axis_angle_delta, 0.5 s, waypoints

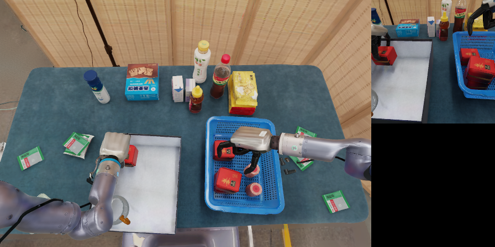R 342 -198 194, -59 51 -62, 66 75 -2, 81, tips -24 77 130, -35 143 135, -34 80 85, -48 80 71, -62 79 58. L 440 151 93, -1 1 -100, 98 -21 -1, 68, tips -6 80 131, 8 138 143, 19 78 94, 34 77 79, 51 79 68. Camera 199 -22 831, 41 -7 -91, -12 -99 2

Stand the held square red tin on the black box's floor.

right position: -1.0 -0.7 -2.6; rotation: 0.00 0.00 1.00 11.4; gripper: 8.7; thumb: 0.0 0.1 -0.1; index: 0.0 -0.1 0.0
left position: -0.1 0.5 -3.0; rotation: 0.13 -0.01 0.99 0.5; gripper: 2.3; thumb: 0.0 0.0 0.0; index: 0.0 0.0 0.0
